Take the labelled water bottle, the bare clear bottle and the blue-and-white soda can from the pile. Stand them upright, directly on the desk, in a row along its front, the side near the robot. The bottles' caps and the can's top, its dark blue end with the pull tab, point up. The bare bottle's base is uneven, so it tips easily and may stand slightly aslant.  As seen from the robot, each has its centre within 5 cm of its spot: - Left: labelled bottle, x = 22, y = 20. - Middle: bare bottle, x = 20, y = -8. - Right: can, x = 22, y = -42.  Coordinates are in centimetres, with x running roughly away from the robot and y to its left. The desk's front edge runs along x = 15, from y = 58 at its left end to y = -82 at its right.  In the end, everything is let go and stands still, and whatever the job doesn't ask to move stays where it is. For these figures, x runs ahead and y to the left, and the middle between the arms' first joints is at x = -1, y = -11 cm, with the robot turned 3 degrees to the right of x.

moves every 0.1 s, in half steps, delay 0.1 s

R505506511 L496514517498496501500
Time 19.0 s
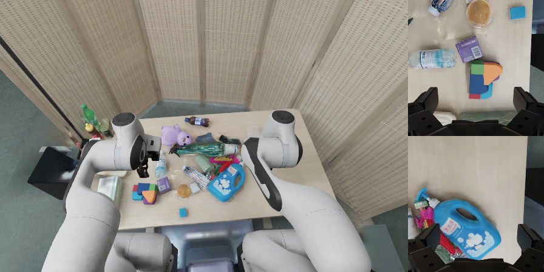C557 R557718354498600498503498400085e560631237 L434715352500600499501499400085e434632234

R508512521 L494530532496490500500
R516524542500502496500 L492544547491476501500
R525538560499504494500 L488558557485462502500
R534550578494508487500 L487562562479452504500
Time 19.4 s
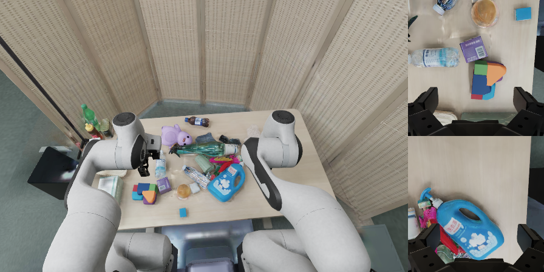C557 R557718356498600500503500400085e560631238 L433717355500600500507500400085e434630237

R543560589491510482500 L488560564476450503500
R536550577490510483500 L492546552479462501500
R533552581490510480500 L494544551481460500500
R534552585492512479500 L495542550481456500500
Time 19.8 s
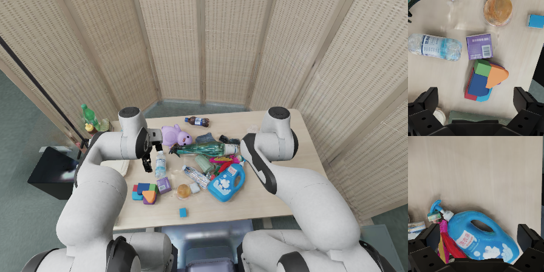C557 R561724365504600499498499400085e559626250 L431724361499600491528492404085e436625252

R530540571494510483500 L499532540486464499500
R532544574493510481500 L500536542485462498500
R535548580494512478500 L501540544483458499500
R530540568496510482500 L501534537485464498500
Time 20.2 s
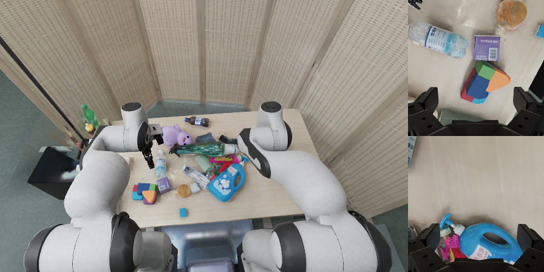C557 R566729375513599496492497400085e558624265 L430729367499599485547487413085e436624264

R530546575496510482500 L501538539482460497500
R533550581495512480500 L500540542480456498500
R529544569496510482500 L500534535482462497500
R528548577496510482500 L501538539482460497500
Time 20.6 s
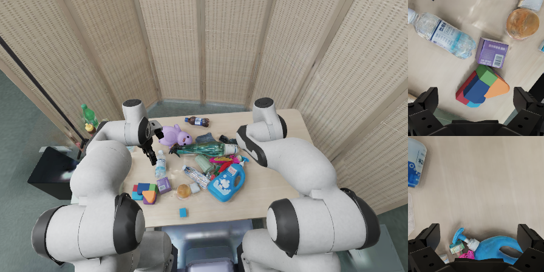C557 R569734384522597494486497401085e558624278 L429734372501598479562483424085e435624275

R533552583495510480500 L503540543481456495500
R527544570495510484500 L503534536483464496500
R528550577494510483500 L502536538482462497500
R533552581495512480500 L502540541480456498500
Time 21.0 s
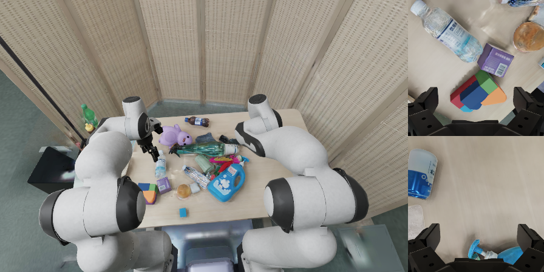C557 R572738392528596492482497402085e559625289 L428737376505597475574480435085e434625283

R529544567494510483500 L502534534482462497500
R530548571493512481500 L501538539482460497500
R533550576492512479500 L500542542479456496500
R527540563493510481500 L500534535483464496500
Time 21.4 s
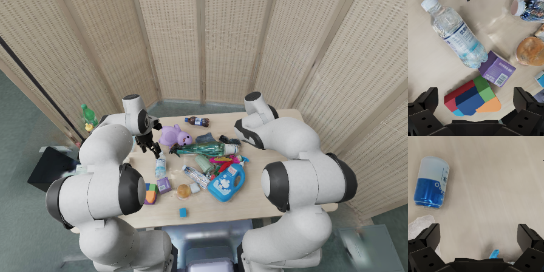C557 R576744401535593490477498403085e560629301 L428742381509595471584477451085e432627293

R527546570493512481500 L498538539482460497500
R528548577494512478500 L497540542482456497500
R524540565495510480500 L499532533483462496500
R528546572495510480500 L498536539482460497500
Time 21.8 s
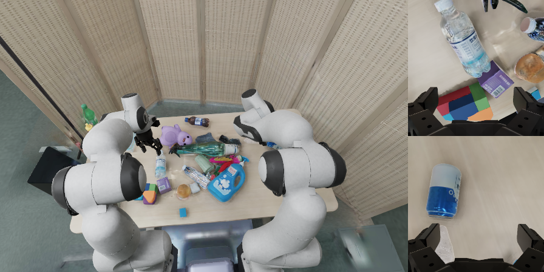C557 R580749410542590486471499404085e561635314 L427747386514593467593475471085e430630302

R531546573495510480500 L498538539482460497500
R530540564496510482500 L499534536483464499500
R526538561495508484500 L498538539485464498500
R525534555496506486500 L498538539485466498500
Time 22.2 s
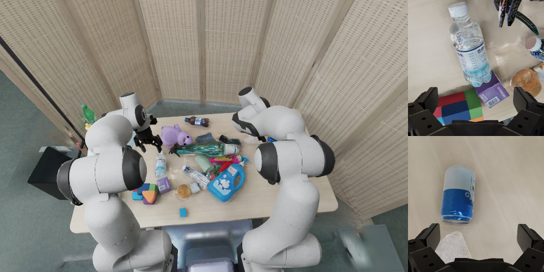C557 R583754418546587484467500405085e561641322 L426750390519592465596475486085e429633308

R523530549495504489500 L498536539483466496500
R520524540495504489500 L498530532486472497500
R516520530496502490500 L499528529488480496500
R514516522496500490500 L501524525491486496500
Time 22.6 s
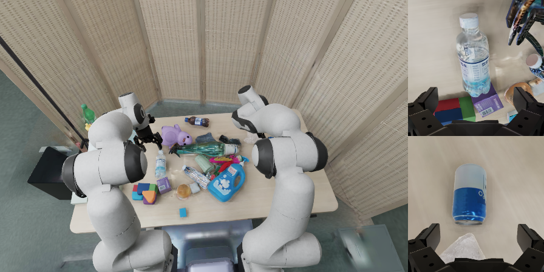C557 R585757424548586482465500406085e561647329 L425754394523590463597475501085e427637315

R512512519498500492500 L502520522492488495500
R512512516498500492500 L502520522492490495500
R512510516498500492500 L501520521492490495500
R512512516498500492500 L501520521493490497500
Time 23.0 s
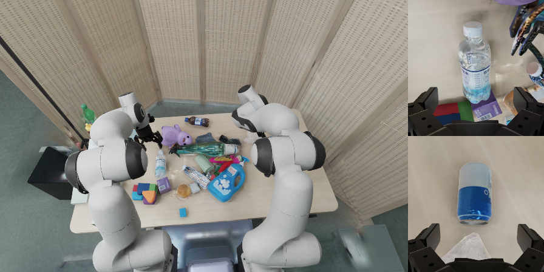C557 R585758426548586482465500406085e561648330 L425757397524589463597475504085e427640318

R512512512498500492500 L502518515495490496500
R511512510496500493500 L502514511495492496500
R510510508496500493500 L502510508495492496500
R509510506496500493500 L501508506495494496500
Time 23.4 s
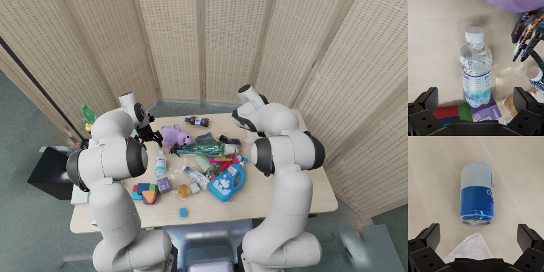C557 R586759426548586482465500406085e561649331 L425758399525589462597476506085e426641320

R509508506496500493500 L503508505495494496500
R509508506496500493500 L503508505495494496500
R507508507499500494500 L503508505495494496500
R504508507 L502508503
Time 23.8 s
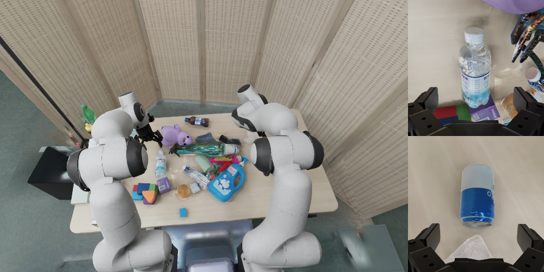C557 R586759427550585481465500406085e560650332 L425758399526589462596475507085e426642320

R502504503 L501504502
hold
R501496497
R501496497 L502496499
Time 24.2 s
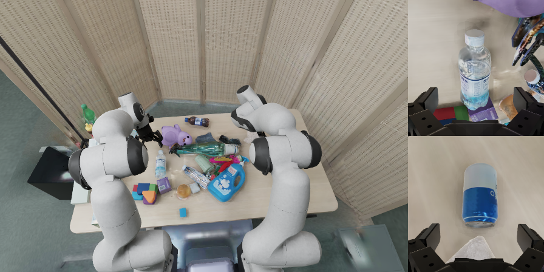C557 R587760428551584481465500406085e560652333 L425760400528588461596474509085e426643322

R501496497 L502496499
R500496496
R500496496 L501498497
R500496496 L501498497
R500496496 L501498497
R500496496 L501498497
R509514492 L506514487
R519530486 L510532478
R534554479 L517558466501502502494
R544578475498502501500 L523580458503502501494
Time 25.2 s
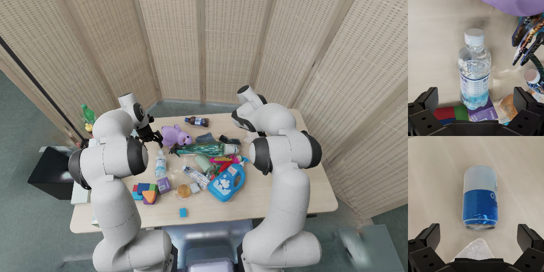C557 R589761427552583480464500407085e560652334 L425761398528588461596474510085e426643322

R545586477 L526584458503502501494
R546596479 L529590456
R546600483 L529592459
R537588487 L526582465
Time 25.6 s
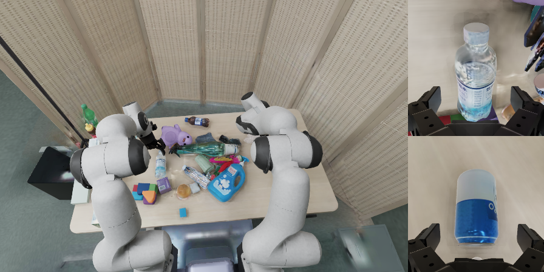C557 R595770423552583478463499407085e562654335 L429771393528588461596474511079e427643323

R531576490 L523572472504504500495
R525564491 L520562476504506500495
R515546498505498504500 L514542484504506500495
R509532499505498504500 L509528492503506498500
